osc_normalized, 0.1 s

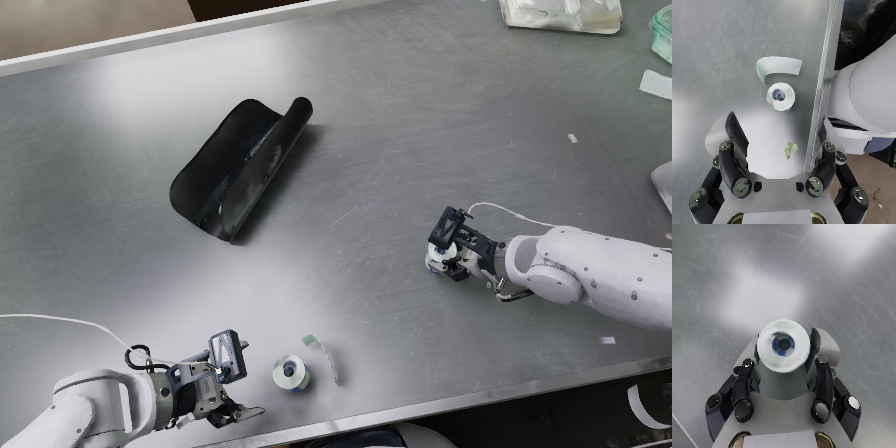R 444 -230 69, 50 54 -67, 72 -69 -1, 58. L 274 146 135, 12 -73 -68, -99 -17 0, 100. Camera 144 -31 874, 46 -1 -89, -20 -98 -9

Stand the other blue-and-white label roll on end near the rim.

[-0.095, -0.030, -0.007, 0.002, -0.005, 0.031, 0.49, 0.000, 0.000, 0.000, 0.000, 0.000, 0.000, -0.60]
